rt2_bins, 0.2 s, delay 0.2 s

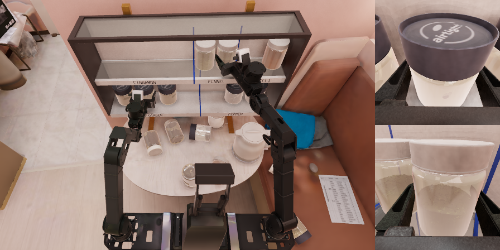R 567 -130 738, 91 40 13, 40 -92 0, 79. L 571 237 525, 99 -11 -2, -11 -99 0, 85. Camera -173 23 1320, 57 1 -82, -1 -100 -3

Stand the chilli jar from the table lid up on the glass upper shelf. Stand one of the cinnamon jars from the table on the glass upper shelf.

0 118 123 129 128 128 128 16 118 129 129 128 128 128 0
